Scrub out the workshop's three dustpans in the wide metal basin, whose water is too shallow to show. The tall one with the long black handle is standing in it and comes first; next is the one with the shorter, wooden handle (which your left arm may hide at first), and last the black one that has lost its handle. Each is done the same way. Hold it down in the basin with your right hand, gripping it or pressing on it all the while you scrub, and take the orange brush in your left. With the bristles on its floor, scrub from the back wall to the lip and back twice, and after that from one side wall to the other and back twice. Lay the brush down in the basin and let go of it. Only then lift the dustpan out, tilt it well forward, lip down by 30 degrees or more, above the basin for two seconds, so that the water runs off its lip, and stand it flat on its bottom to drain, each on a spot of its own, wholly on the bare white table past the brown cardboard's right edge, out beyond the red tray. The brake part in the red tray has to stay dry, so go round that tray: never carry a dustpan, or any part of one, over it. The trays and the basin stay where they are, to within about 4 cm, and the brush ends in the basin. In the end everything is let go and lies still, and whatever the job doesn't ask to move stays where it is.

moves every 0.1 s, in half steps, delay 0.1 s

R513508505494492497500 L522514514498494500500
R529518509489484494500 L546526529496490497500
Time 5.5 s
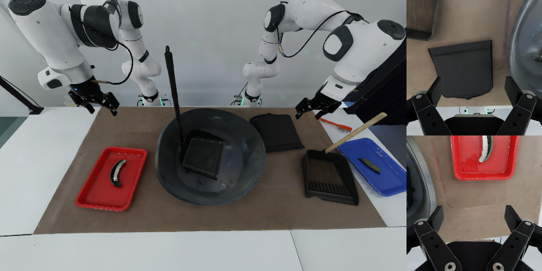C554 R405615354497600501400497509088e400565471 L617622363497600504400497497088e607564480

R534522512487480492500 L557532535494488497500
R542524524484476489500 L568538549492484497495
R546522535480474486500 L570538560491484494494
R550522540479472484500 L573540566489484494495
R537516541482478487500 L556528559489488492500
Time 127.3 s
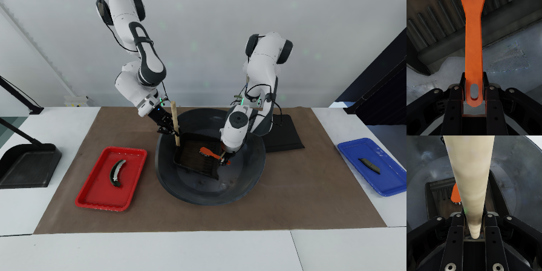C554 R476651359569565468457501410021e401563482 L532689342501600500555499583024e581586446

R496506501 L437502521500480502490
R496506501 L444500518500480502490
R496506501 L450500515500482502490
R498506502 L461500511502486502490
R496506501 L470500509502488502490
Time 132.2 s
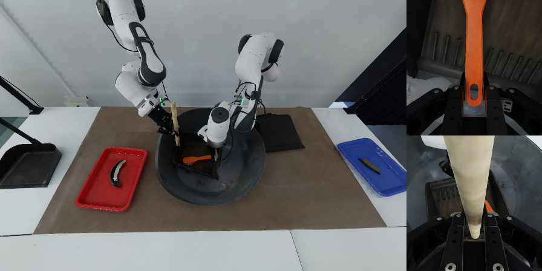C554 R476651359569565468457501410021e401563482 L519690348499600502508499600024e574587448

R498506502 L507508493496608499490
R498506502 L510506492496610499490
R498506502 L510506492494606497490
R498506502 L510506492494600497490
R498506502 L508506491494586497490
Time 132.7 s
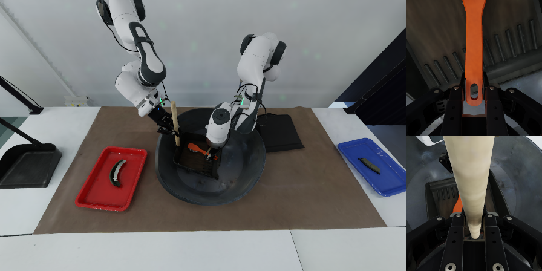C554 R476651359569565468457501410021e401563482 L519691348499600502568499573024e577588447

R498506502 L505506493494572497490
R498506502 L507506493494530497490
R498506502 L507506493494492497490
R496506501 L507506493497456495490
R498506502 L507506493497430495490
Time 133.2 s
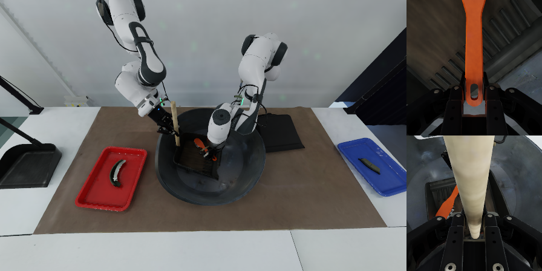C554 R476651359569565468457501410021e401563482 L519692348499600502574500568024e577588446

R498506502 L505506493497408495490
R498506502 L503506494497394495490
R498506502 L499506496496386497490
R498506502 L496506497496382499490
R498506502 L497508495496388499490
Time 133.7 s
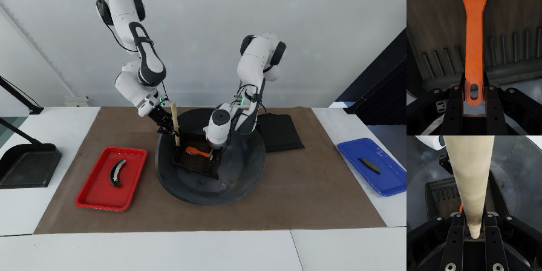C554 R476651359569565468457501410021e401563482 L520692348500600502516498599024e575588447

R498506502 L497508495496394499490
R498506502 L499508494496410499490
R498506502 L499510494496422499490
R498506502 L499510494496466501490
R498506502 L499510494496504501490
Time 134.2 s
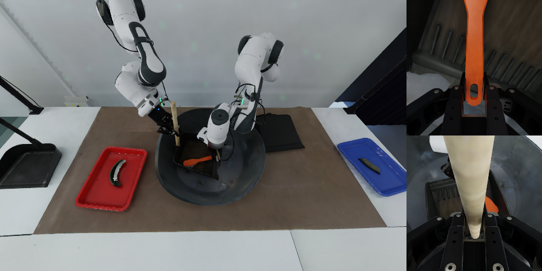C554 R476651359569565468457501410021e401563482 L520692348501600502472498596024e573588448

R498506502 L499510494496542501490
R498506502 L499510494496568501490
R498506502 L499510494496588501490
R498506502 L501510492496602501490
R498506502 L506510489496610501490
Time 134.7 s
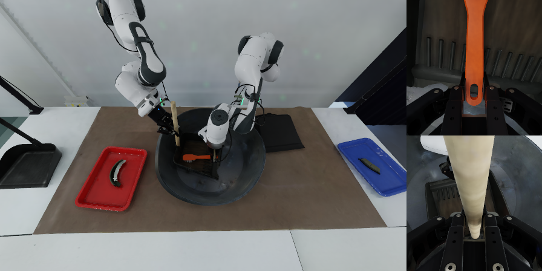C554 R476651359569565468457501410021e401563482 L519693349500600503513497599024e574588448

R498506502 L508508487494614501490
R498506502 L508508487494608501490
R498506502 L506506489492602499490
R498506502 L504506489492588499490
R498506502 L504506491492574499490
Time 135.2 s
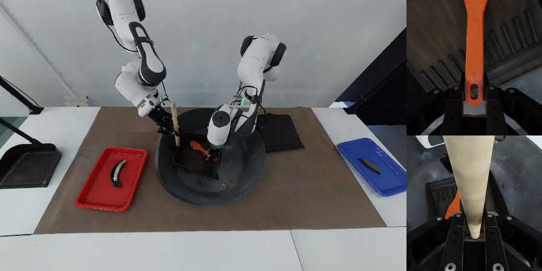C554 R476651359569565468457501410021e401563482 L519694349499600503575499566024e577589446

R498506502 L504508491492532499490
R498506502 L504508491494496497490
R498506502 L507510493494462497490
R498506502 L505508493495438495490
R498506502 L505506493495416495490
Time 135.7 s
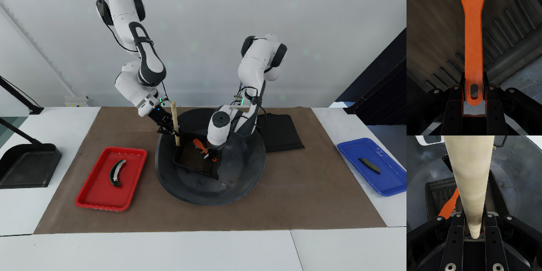C554 R476651359569565468457501410021e401563482 L519694348499600503572499570024e577589446

R498506502 L503506494494404497490
R498506502 L499506496494396497490
R498506502 L497508495494394499490
R498506502 L497508495496398499490
R498506502 L499510496496402501490
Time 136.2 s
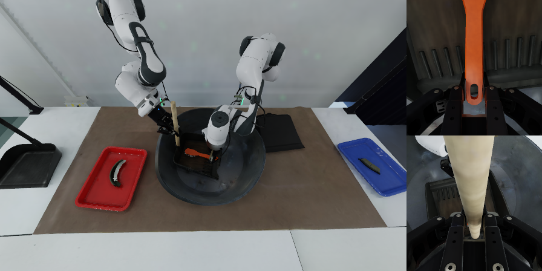C554 R476651359569565468457501410021e401563482 L520695348501600502518498598024e575589447

R498506502 L499510496496416501490
R498506502 L499510494496428501490
R496506501 L499508496496452499490
R498506502 L499508496494472499490
R498506502 L499506496496484501490
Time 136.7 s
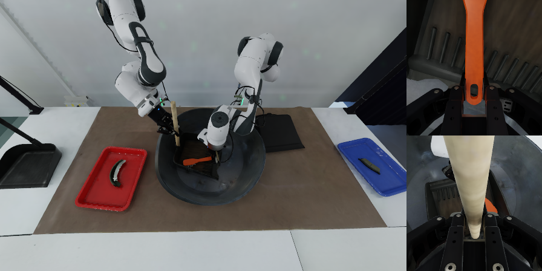C554 R476651359569565468457501410021e401563482 L520695348501600502479498598024e573589447

R498506502 L499506494496490501490
R498506502 L501506494496492501490
R498506502 L499506494496492501490
R498506502 L499506496496494501490
R498506502 L499506496496494501490
R498506502 L499506496496494501490
R498506502 L499506496496494501490
R498506502 L499508496496494501490
R498506502 L498508498496494501490
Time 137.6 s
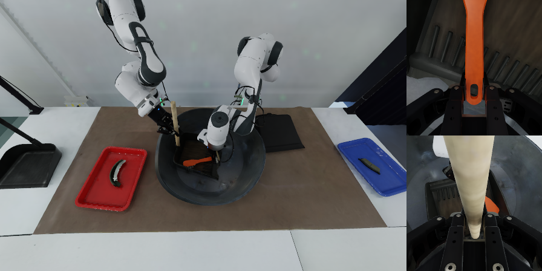C554 R476651359569565468457501410021e401563482 L520695348500600501477499597024e573589447

R498506502 L500506500
R498506502 L500504500
R498506502 L500504500
R498506502 L500504500
R498506502 L500504500
R498506502
R498506502
R497506504
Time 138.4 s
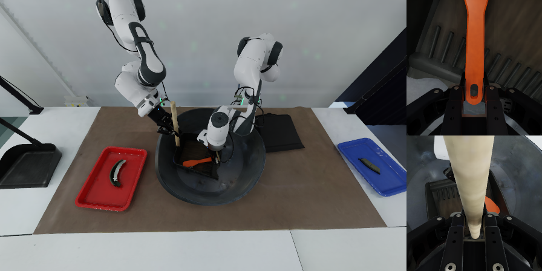C554 R475651359569565467456501410021e401563482 L519696347500600500475499597024e573589447

R497506504 L502498502
R499506504 L502498502
R499506504 L504496503
R499506504 L502496502
R499506504 L502496502
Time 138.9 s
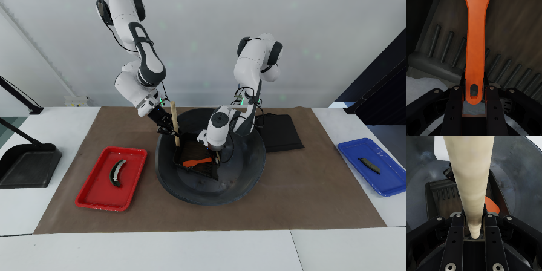C554 R475651359569565467456501410021e401563482 L519696347499600500475500597024e573589448

R499506504 L525472521500488498490
R499506504 L548450539500476498490
R499506504 L569434555500462498490
R499506504 L583424566500456498490
R499506504 L581442568502452498490
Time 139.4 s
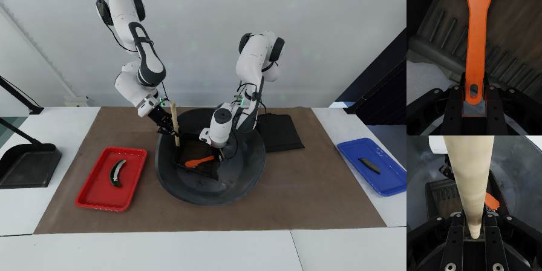C554 R475651359569565467456501410021e401563482 L527689352499600499455500589024e576583453

R499506504 L569464566502452498490
R499506504 L558484560502452498490
R499506504 L551498554502450498490
R499506504 L548502550502450498490
R499506504 L548500548502450498490
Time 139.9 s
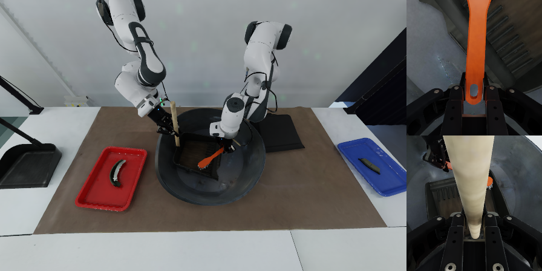C554 R475651359569565467456501410021e401563482 L536687359499600500429500570024e582576461

R499506504 L547494545502452498490
R499506504 L547492545502452498490
R499506504 L547490545502452498490
R499506504 L549490546502450498490
R499506504 L549490546502450498490
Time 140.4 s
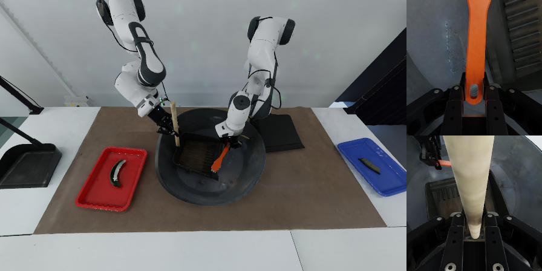C554 R475651359569565467456501410021e401563482 L544689366499600501407499538024e586572466

R499506504 L549490546500452498490
R499506504 L547490545500454498490
R499506504 L547490545500454498490
R499506504 L540500538500466498490
R499506504 L531512528501476496490
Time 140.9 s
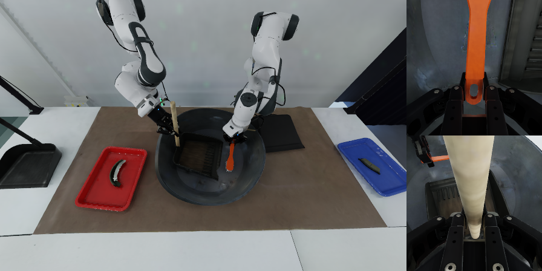C554 R475651359569565467456501410021e401563482 L551690372498600501400498507024e589569470

R499506504 L523520520501490496490
R499506504 L514524513
R499506504 L509522508
R499506504 L506514503
R499506504 L504512499
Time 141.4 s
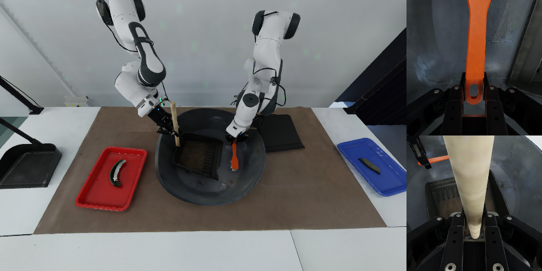C554 R475651359569565467456501410021e401563482 L553694375498600501400498502024e590569471

R499506504 L503514496
R499506504 L501518496
R499506504 L501522496
R499506504 L501520496
R499506504 L499514496
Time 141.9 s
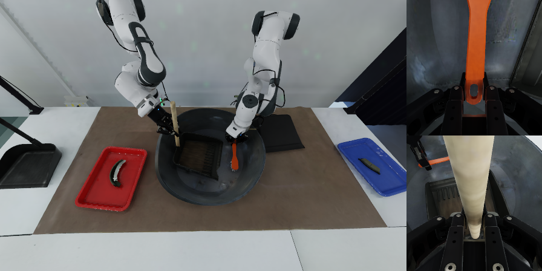C554 R475651359569565467456501410021e401563482 L553697375498600500400498502024e590569470

R499506504 L499508496
R499506504 L499504496
R499506504 L499504496
R499506504 L499504496
R499506504 L499504496
R499506504 L499504496
R499506504 L499504496
R499506504 L499502496
R499506504 L501502496
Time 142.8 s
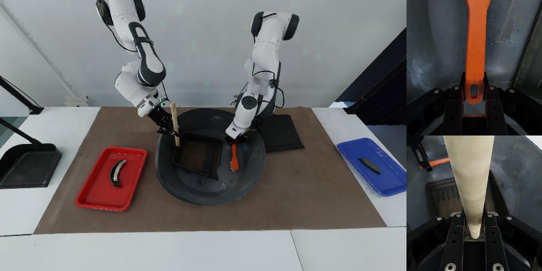C554 R475651359569565467456501410021e401563482 L553698374499600501400499503024e589570469

R499506504
R499506504 L504496499
R499506504 L504494499
R499506504 L504494499
R499506504 L504494499
R499506504 L504494501502500500524
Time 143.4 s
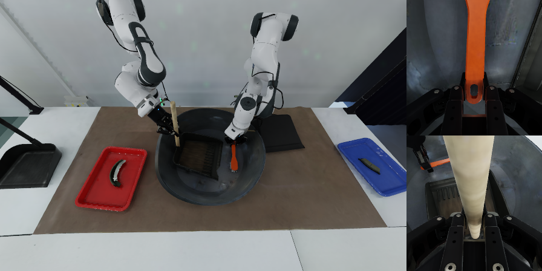C554 R475651359569565467456501410021e401563482 L552698374499600501400499504024e588570468

R499506504 L506494501502500500524
R499506504 L506494501502500500524
R499506504 L506494501502500500515
R499506504 L504492501
R499506504 L504490501
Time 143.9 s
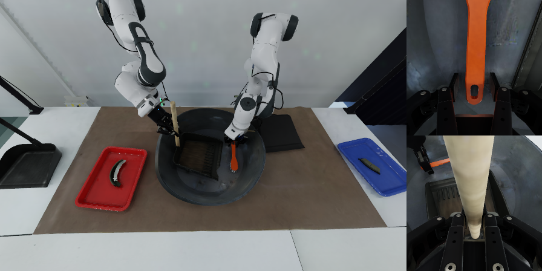C554 R475651359569565467456501410021e401563482 L552699374500600501400499504048e588570468

R499506504 L504490501
R499506504 L504492501
R499506504 L504492501
R499506504 L506492501
R499506504 L506492501
R499506504 L506492501
R499506504 L504492501
R499506504 L504492501
R499506504 L504464503
R499506504 L504434503
R499506504 L504426503
R499506504 L505404505
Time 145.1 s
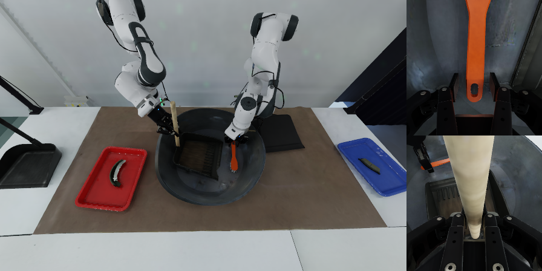C554 R475651359569565467456501410021e401563482 L552694373499600502400499504048e589569469

R499506504 L508394510
R499506504 L510386512
R499506504 L510408512
R499470504 L512392514
R499436504 L515376517
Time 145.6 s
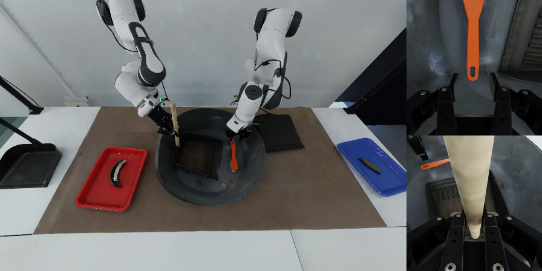C554 R475651359569565467457501410021e401563482 L552676373498600502400498506048e595566476

R499390504 L533360531499494496500
R501346504 L549350544498492498500
R499354508 L545388541498490498500
R503348515500504500490 L558424551498490500500
R506352521501508506490 L568454559498490498500
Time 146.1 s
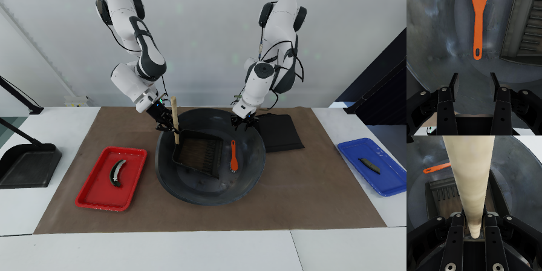C554 R476638357567568469457502410021e400563484 L558655377499600503400499504048e602564484

R512350525504510511490 L579472569500488498500
R510372522501508508490 L564484563500490498500
R514378523502510513490 L568492570498490500506
R514386521503512519490 L571498576498490500506
R518382522504516523490 L582504584498488498505
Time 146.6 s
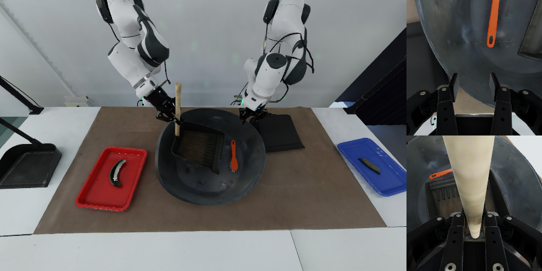C554 R480625359558576471454501411021e400562487 L568653385499600505400499501054e609563492

R515392517501514516490 L566504573498490500500
R517396515501516518490 L567506576498490500500
R516404511502516523490 L569510578498490500500
R521404510503518527490 L578514584498490500500
R518414503500516520490 L564512571498490500500
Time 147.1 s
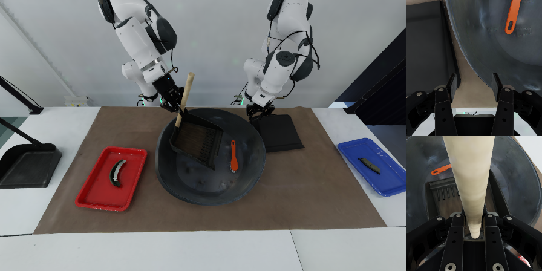C554 R485616362547584472450499414021e402563487 L579655394499600507400500497054e615563501

R523412498500516520490 L566512573496490499500
R521412496502518523490 L569512576496492499500
R525406497503520527490 L576516581498492500500
R521412494498518520490 L562512570496492499500
R524408492498518522490 L564512573496492499506
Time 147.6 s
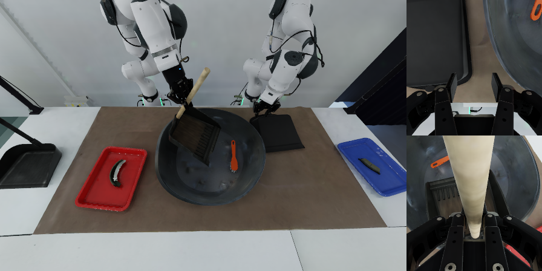C554 R491608364531592476445497416021e407564480 L591659404499600510400500492054e621565511

R522408492498518524490 L565514575496494499506
R525402497501520527490 L575516581496494499505
R523408494496518520490 L559514568496494501500
R526410493497518518490 L560514570496496501500
R522412492495518517490 L564516573496496501500
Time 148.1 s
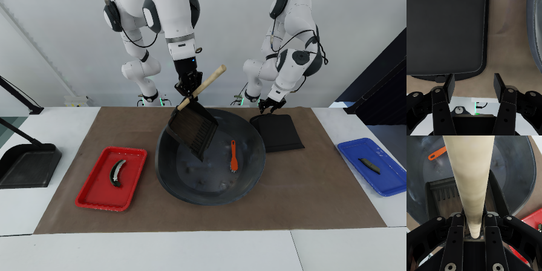C554 R495601365515597480442493419021e414567469 L602661413498599511401500488060e625568521

R521408496496520522490 L573518579496496499500
R519414495493518515490 L559514566
R514424492491514506490 L559518568494498501500
R504436489490512500490 L557522567494498499500
R491442492488512500490 L557526567494496499500
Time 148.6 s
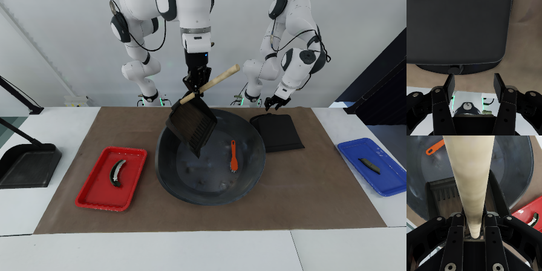C554 R499598365507598483440490420021e421571461 L612664422498599513401500485060e626571529

R486442497488512500490 L551526564494496499500
R486440501486512499490 L537530554494498499505
R485440503486512499490 L525532543494500499505
R485442503486510499490 L514532533492500499500
R485442503486510499490 L510530524492502499500
